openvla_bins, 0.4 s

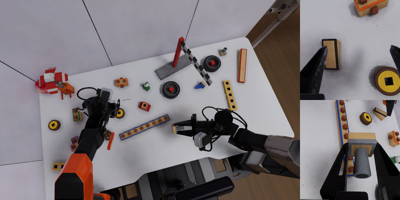R 108 116 675, -95 7 30, -17 -94 -31, 31. L -188 -6 761, 1 -51 86, 97 23 12, 82. Camera 823, 0 -28 -96

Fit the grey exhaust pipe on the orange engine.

128 128 128 128 128 128 0 142 105 143 147 137 98 229
